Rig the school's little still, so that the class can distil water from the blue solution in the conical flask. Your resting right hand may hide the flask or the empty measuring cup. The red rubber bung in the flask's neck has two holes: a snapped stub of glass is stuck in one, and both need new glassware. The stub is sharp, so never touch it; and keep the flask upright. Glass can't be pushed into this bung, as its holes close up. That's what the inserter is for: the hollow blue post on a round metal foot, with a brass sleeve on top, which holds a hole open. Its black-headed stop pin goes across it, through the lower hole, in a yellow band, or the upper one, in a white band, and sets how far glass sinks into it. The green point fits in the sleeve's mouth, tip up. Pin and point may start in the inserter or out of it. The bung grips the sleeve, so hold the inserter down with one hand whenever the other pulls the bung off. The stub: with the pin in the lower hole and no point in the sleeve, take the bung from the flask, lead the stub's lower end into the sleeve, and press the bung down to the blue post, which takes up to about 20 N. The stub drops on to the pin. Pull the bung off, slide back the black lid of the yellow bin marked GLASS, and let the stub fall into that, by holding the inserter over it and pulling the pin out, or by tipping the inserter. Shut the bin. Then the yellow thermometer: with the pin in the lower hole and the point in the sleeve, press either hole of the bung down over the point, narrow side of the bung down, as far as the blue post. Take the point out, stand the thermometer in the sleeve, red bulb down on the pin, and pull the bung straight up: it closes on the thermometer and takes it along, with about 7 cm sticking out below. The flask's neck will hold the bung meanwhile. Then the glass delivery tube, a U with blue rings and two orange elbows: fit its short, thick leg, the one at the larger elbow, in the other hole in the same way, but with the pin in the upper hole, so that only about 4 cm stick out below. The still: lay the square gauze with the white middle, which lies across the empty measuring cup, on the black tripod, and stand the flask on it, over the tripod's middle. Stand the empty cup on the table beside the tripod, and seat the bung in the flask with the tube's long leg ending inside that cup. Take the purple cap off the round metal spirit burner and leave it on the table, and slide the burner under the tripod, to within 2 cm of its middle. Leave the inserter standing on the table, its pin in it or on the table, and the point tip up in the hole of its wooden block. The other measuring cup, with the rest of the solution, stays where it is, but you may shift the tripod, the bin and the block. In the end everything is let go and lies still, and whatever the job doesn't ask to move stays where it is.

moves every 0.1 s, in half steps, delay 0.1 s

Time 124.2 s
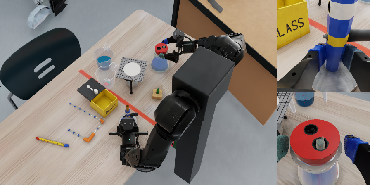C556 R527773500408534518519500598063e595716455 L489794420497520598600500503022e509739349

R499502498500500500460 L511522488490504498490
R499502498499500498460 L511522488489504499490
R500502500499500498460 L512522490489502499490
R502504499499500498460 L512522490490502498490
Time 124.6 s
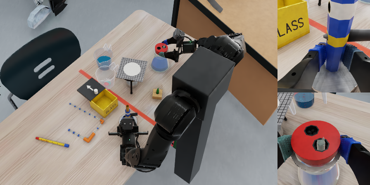C556 R527773500408534519520500598061e595716455 L489794420498520598600500502022e509739349

L512522490490502498490
L511522488490502498490
R500474497 L511522488490504498490
R500446497 L512522490490504498490
R498428494 L512522490489502499490
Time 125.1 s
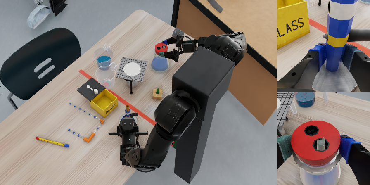C556 R527769499408536518519501598061e597712456 L489794420498520598600500502022e509739349

R495428491 L511522488489502499490
R487454462503496503490 L512522490490502498490
R479476440503492503490 L512522490490504498490
R477492424498490504490 L512522490490504498490
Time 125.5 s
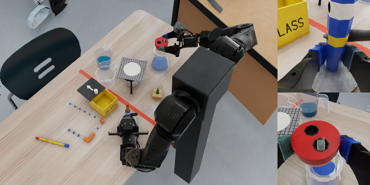C556 R524760493407534517517500598061e603705456 L489794420497520598600500503022e509739349

R475490428498486507490 L511522488490504498490
R473488432498482507490 L511522488492502499490
R469486433499482508490 L512522490489502499490
R480490457499490506490 L512522490489502499490
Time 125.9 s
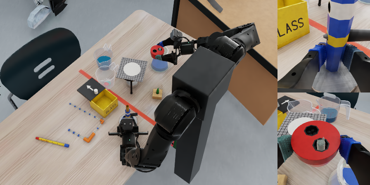C556 R519758480405531506507501600061e604704455 L489794420498520598600500503022e509739349

R481490454499488506490 L512522490490504498490
R473490442499484506490 L512522490490504498490
R466488427496482508490 L511522488489502499490
R478492454498488507490 L511522488489502499490
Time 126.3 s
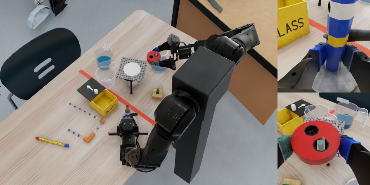C556 R514756469404528496497502600061e604705455 L489794420498520598600500503022e509739349

R479490455499488506490 L512522490490504498490
R473488445499486508490 L512522490490504498490
R465482428498482510490 L511522488489502499490
R476488455498488507490 L512522490489502499490
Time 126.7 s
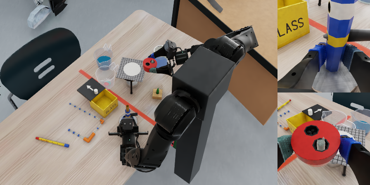C556 R510755458404525486487502599061e603708455 L489794420498520598600500503022e509739349

R476486458498488507490 L512522490490504498490
R470486444501484507490 L512522490490504498490
R465482428498480510490 L511522488490502498490
R476486455498488507490 L511522488489502499490
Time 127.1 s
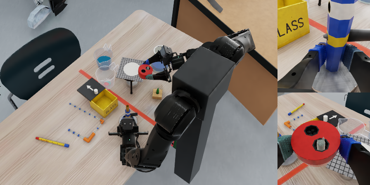C556 R505754448405521476476502597061e601711454 L489794420498520598600500503022e509739349

R478488456499488506490 L512522490489502499490
R472486443501484507490 L512522490490504498490
R465480428496482511490 L512522490490504498490
R478486454496488508490 L511522488490502498490
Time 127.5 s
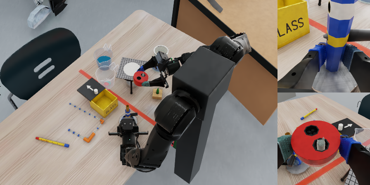C556 R500752437407517467467502594061e598715453 L489794420497520598600500503022e509739349

R479486455498488507490 L511522488489502499490
R472486443501484507490 L512522490489504499490
R466480427498480510490 L512522490490504498490
R478484454498488507490 L511522488490502498490
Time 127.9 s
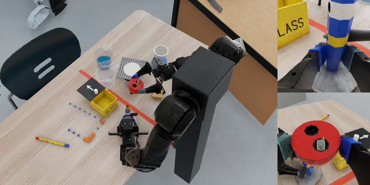C556 R495751426411514457457501590061e594720452 L489794420497520598600500503022e509739349

R480488460498490507490e483524485 L511522488490502498490
R478490456499488506490e480526485 L512522490489504499490
R475484456498490507490 L512522490489502499490
R481490467499492506490 L511522488490502498490
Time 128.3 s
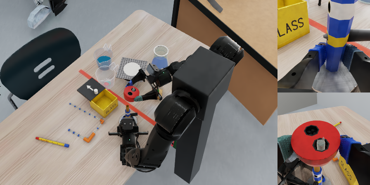C556 R492749418414511450450500587061e589724450 L489794420498520598600500503022e509739349

R483490473499492506490 L512522490490504498490
R492496484 L511522488492504499490
R495506494 L511522488489502499490
R497512497498502501490 L512522490489502499490
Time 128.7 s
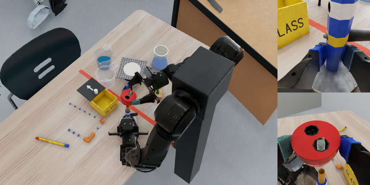C556 R490749414416510447447499585061e587727449 L489794420498520598600500502022e509739349

R497512497 L512522490490502498490
R497512497498504501490 L511522488490504498490
R497512497 L511522488490504498490
R499512496498504501490 L511522488489502499490
